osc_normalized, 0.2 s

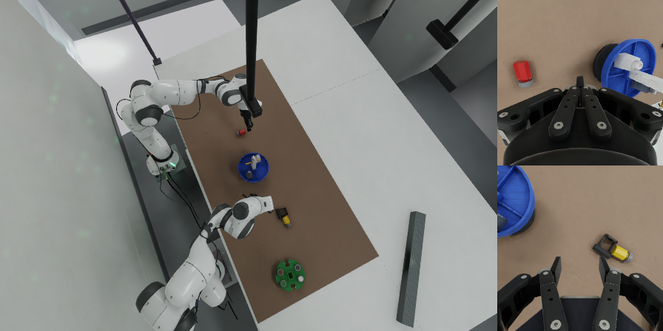R 437 -195 229, 43 8 -90, 46 -88 14, 55. L 546 243 196, -7 -41 -91, -9 -91 41, 0. Camera 273 -331 1453, 13 28 -95, 91 -42 0

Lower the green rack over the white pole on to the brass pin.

[-0.008, -0.167, -0.045, -0.032, 0.040, 0.094, -0.24, 0.010, 0.114, -0.029, 0.126, -0.024, -0.018, 1.00]
